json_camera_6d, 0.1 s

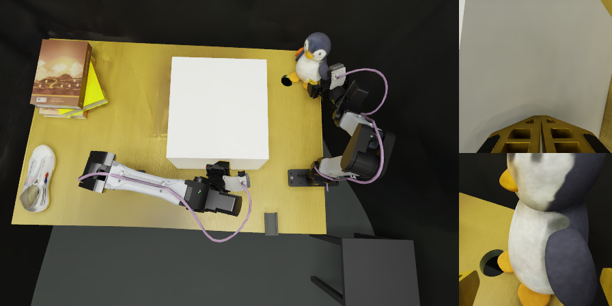R 360 -295 1029, -35 -77 54, 93 -37 6, 93. L -8 40 881, 35 -54 76, 15 84 53, 0. Camera 1300, 4 -20 -98
{"right": {"position": [0.360, -0.295, 1.029], "rotation": [-0.152, -0.518, -0.842, 0.926, -0.372, 0.062], "gripper": 0.093}, "left": {"position": [-0.008, 0.040, 0.881], "rotation": [0.924, 0.072, -0.376, 0.150, 0.836, 0.528], "gripper": 0.000}}

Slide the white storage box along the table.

{"right": {"position": [0.363, -0.307, 0.999], "rotation": [-0.214, -0.402, -0.890, 0.917, -0.397, -0.042], "gripper": 0.094}, "left": {"position": [-0.013, 0.006, 0.879], "rotation": [0.915, 0.070, -0.398, 0.172, 0.825, 0.538], "gripper": 0.000}}
